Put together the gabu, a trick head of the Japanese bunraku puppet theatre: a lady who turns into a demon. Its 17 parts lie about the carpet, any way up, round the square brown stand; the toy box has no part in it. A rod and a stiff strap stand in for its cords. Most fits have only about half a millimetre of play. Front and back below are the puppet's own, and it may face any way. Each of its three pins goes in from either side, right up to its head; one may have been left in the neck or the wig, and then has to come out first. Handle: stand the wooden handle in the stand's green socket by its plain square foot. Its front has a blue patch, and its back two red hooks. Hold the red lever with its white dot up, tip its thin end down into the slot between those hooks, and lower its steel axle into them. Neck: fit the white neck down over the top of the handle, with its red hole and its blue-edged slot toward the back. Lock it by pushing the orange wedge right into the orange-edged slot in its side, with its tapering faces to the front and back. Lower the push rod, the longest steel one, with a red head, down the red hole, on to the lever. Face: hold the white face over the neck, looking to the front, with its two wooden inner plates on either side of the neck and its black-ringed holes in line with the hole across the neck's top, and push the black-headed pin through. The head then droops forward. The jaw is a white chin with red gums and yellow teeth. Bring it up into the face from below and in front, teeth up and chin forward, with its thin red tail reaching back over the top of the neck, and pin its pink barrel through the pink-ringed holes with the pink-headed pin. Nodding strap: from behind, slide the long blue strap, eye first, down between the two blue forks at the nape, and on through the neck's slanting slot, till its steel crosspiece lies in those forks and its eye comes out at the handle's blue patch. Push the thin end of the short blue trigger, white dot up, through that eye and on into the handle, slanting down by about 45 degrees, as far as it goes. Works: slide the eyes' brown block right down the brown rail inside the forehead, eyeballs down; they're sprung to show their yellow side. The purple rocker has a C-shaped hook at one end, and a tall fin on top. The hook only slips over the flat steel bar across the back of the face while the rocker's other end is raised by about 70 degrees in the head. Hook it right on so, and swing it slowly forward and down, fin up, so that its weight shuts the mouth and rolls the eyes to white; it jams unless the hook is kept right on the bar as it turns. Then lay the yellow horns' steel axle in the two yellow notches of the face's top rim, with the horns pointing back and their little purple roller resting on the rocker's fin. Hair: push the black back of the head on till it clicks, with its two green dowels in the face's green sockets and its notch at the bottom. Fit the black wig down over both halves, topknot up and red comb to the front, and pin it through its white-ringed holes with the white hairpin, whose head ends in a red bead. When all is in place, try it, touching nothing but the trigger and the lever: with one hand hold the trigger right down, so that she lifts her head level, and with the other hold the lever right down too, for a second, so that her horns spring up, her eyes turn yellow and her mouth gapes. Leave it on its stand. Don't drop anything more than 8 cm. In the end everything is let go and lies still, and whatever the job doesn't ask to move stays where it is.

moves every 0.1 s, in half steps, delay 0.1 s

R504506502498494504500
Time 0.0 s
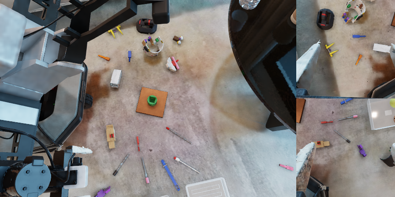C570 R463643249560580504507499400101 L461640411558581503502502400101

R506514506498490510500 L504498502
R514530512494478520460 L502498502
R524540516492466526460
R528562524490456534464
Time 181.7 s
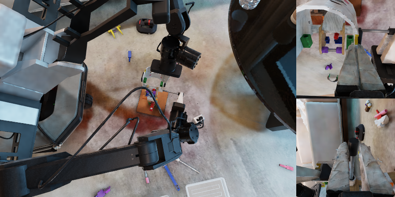C570 R536697326524517596499599483013 L517682334495599484597501476003

R496502506 L500504504
R496506508 L502496508
R494506502 L500496500
R492504498 L496498494
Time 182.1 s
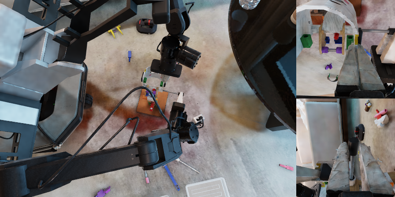C570 R536697327524517596499599483013 L517682334495598483597501476003

R492502500 L498500496
R492500502 L498502500
R492500502
R494502502
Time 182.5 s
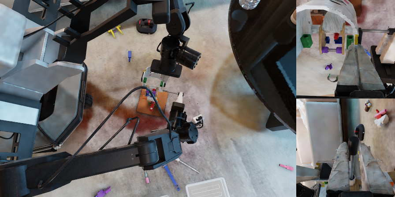C570 R536697326525517595499599483013 L517682334495599484597501476003

R494502502
R496502502
R496502502
R496502502
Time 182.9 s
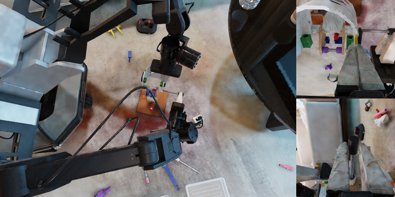C570 R535697327524517595499599483013 L517682334495598483597501476003

R496502502
R496502502
R496502502
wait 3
R498500500 L498500500500500498498
R500500500
L498500498500498498498
L498500498
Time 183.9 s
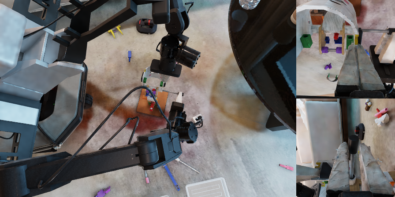C570 R535697327524517596499599483013 L517682334496598483597500477003

hold
L498500500500498498498
hold
hold
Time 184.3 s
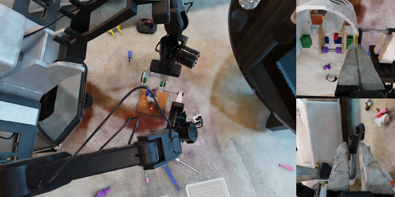C570 R535697327524517596499599483013 L517682334497598483597499478003

hold
hold
hold
R500498500
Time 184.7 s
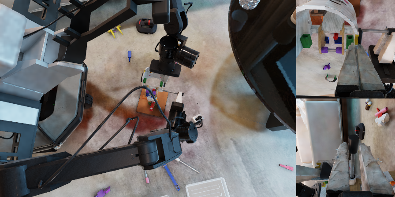C570 R535697327524517596499599483013 L517682334497598483598499478003

L498500498500500498498
R502498498
hold
hold
